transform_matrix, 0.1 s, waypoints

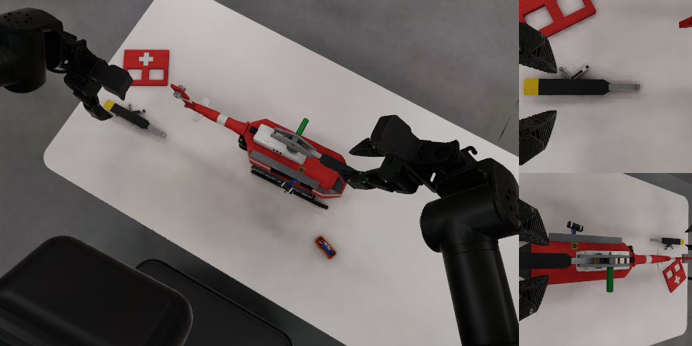R 498 -137 234, -1 60 -80, 100 2 1, 36. L 405 404 69, 0 -17 -98, -100 -2 0, 45. Camera 168 -121 1179, 23 13 -97, 49 -87 0
right matrix: -0.021 1.000 -0.006 0.498 0.802 0.021 0.597 -0.137 0.597 0.008 -0.802 0.234; gripper: 0.036
left matrix: 0.021 -1.000 0.002 0.405 -0.985 -0.021 -0.174 0.404 0.174 0.001 -0.985 0.069; gripper: 0.045

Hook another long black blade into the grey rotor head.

right matrix: -0.018 1.000 -0.007 0.498 0.803 0.019 0.596 -0.137 0.596 0.005 -0.803 0.233; gripper: 0.037
left matrix: 0.021 -1.000 0.005 0.413 -0.984 -0.021 -0.174 0.403 0.174 -0.002 -0.985 0.068
